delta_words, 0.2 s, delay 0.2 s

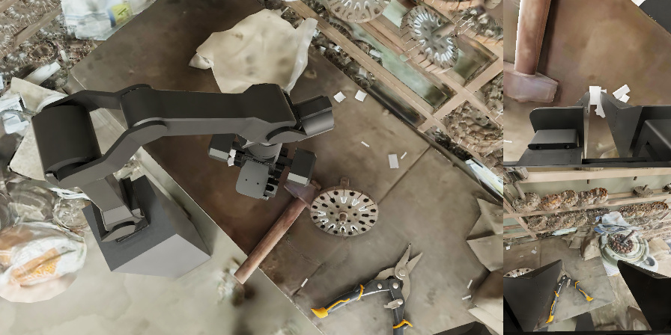R 297 473 -103, 66 66 36, 49 -2 -87, 86. L 16 717 222, -4 100 -1, -95 -3 31, 13. Camera 749, 0 96 29, 100 0 0

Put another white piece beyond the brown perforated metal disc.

R right 0 open 1 L right 1 up 22 ccw 1 close 4
